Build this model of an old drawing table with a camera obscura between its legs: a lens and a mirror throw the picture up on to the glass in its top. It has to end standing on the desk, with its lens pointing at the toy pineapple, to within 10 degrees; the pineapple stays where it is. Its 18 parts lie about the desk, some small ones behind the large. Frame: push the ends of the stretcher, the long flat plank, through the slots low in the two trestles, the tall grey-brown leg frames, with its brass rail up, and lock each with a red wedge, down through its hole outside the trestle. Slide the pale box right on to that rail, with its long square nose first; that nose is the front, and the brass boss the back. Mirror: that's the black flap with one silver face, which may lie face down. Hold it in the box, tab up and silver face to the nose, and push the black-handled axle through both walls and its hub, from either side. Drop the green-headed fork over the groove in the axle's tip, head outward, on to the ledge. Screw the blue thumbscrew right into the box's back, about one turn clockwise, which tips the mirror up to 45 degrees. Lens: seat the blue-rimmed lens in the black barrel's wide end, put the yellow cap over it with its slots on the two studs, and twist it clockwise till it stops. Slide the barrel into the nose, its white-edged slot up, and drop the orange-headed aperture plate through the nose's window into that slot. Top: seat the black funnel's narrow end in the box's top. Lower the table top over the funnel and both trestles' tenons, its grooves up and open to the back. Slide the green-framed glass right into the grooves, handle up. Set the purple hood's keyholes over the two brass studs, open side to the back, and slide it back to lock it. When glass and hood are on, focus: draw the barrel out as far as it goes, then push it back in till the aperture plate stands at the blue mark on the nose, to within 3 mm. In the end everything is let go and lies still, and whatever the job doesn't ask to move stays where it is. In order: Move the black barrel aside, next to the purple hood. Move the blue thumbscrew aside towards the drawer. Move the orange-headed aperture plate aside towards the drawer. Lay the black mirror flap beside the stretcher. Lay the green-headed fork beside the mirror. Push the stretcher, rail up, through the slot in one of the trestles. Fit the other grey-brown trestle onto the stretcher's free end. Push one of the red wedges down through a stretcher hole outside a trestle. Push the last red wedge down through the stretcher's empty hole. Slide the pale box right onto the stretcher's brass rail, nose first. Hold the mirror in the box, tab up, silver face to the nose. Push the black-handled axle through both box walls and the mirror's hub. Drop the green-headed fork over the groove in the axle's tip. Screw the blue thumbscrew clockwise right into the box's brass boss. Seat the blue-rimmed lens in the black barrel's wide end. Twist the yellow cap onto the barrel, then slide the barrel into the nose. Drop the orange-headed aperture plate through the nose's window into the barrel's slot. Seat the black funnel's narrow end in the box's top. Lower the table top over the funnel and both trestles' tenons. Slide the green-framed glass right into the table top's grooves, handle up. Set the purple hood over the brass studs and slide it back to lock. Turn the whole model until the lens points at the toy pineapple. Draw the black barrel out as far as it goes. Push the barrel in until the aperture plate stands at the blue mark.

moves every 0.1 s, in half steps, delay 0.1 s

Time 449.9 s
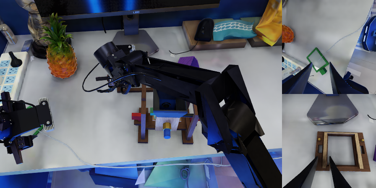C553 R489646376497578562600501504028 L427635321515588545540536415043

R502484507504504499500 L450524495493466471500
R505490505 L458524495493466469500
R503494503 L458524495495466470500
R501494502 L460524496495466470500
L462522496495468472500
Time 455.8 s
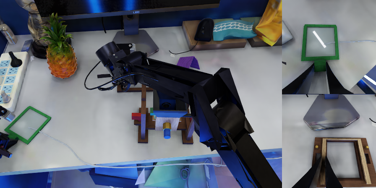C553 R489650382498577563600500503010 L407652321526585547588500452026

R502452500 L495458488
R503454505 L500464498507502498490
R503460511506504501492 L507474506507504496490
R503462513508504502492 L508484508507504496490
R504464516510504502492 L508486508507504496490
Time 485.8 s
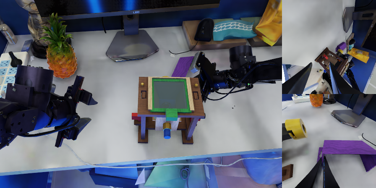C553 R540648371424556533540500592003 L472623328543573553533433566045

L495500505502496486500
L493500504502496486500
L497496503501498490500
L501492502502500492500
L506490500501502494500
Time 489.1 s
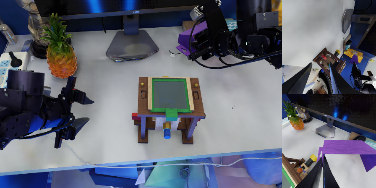C553 R536601367458558570585498553003 L470623329547570554527431567045

R453468465504524509498
R453476465504522509498
R447484458504524507498
R444484459506520508498
R446484460506524510498
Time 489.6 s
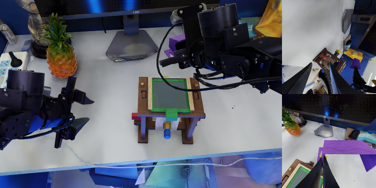C553 R525599356475558577594497533003 L470623329547570554527431567045

R445486457504528509498
R447486458504524509498
R446488460502524509498
R448490462502524509498
R450494462502522509498
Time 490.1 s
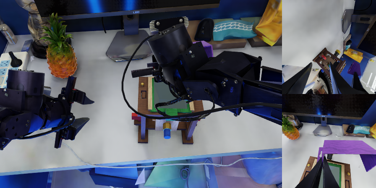C553 R514598345494556582600497509003 L470623329547570554527431567045

R467494477502514509498
R473498483500512508498
R473500485500510508498
R471506484500508508498
R474506487500506508498
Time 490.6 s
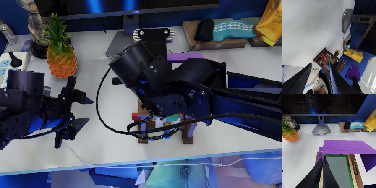C553 R510600340503556583600497499003 L470623329547570554527431567045

R481504493500504508498
R486506498500500508498
R487510501500498506498
R487514501500498506498
R485512502500496506498
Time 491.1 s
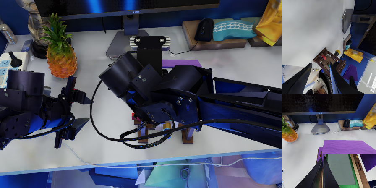C553 R509603339505555583600497495003 L470623329547570554527431567045

R485506502500496508498
R487500503500496508498
R487498503498496508498
R487498503499496506498
R487496503499496506498
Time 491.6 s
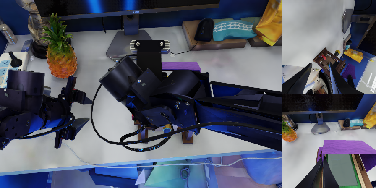C553 R509604339505555583600498495003 L470623329547570554527431567045

R487496503499496506498
R487498501499496506498
R490500499
R494498500
hold
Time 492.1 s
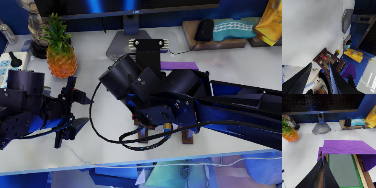C553 R507603339503556583600500496003 L470623329547570554527431567045

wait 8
R500504500
R500508500502498500498
R500512498
R502512499502500499498
R502504499
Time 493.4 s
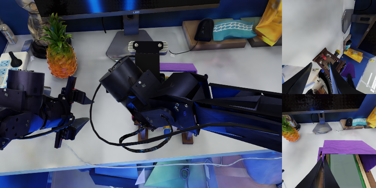C553 R507605340502555583600501497003 L470623329547570554527431567045

hold
R504500499
R504500499
R504500499
R504500499
hold
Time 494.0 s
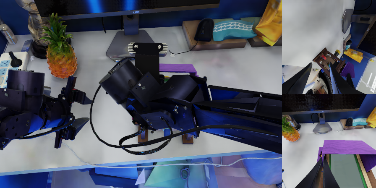C553 R507605339502555584600501497003 L470623329547570554527431567045

hold
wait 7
R500502500
R500504500
R500506500
R500508500
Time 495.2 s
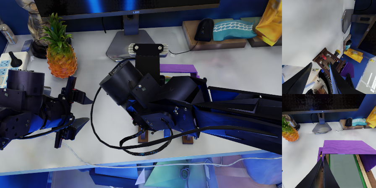C553 R507606339502554584600501497003 L470623329547570554527431567045

R500508500
R500508502
R500510502
R500512500
R500510500
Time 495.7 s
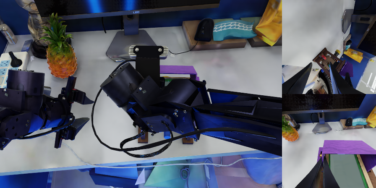C553 R507607339502554584600501497003 L470623329547570554527431567045

R500506502
R500504502
R500504502
R500504502
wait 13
R499502496
R500502494
R501504490
R501504488
R500504485
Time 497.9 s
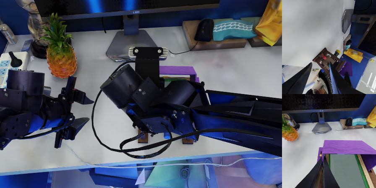C553 R507608339502554584600500497003 L470623329547570554527431567045

R500504484
R501504482
R501504480
R501504482
R500504484
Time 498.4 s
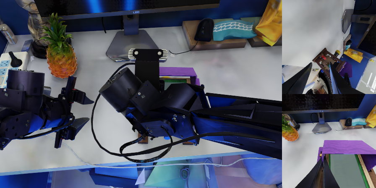C553 R507607338503553585600501496003 L470623329547570554527431567045

R502504486
R501504488
R501504488
R501504488
R501506490
R500504494
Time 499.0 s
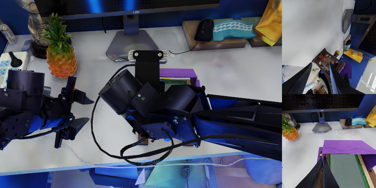C553 R507608337502554584600501497003 L470623329547570554527431567045

R499504496
R500504498
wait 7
R498502500
hold
R498504500
R498504500
R498506500
R498506500
R498506500
R498506500
R498506500
R498506500
R498506500
R498506500
R498506500
R498506500
R498506500
R498504500
R498504500
R498506500
R498506500
R498504500
R498504500
R498504500
R500506500
R498506500
R498504500
R500504502
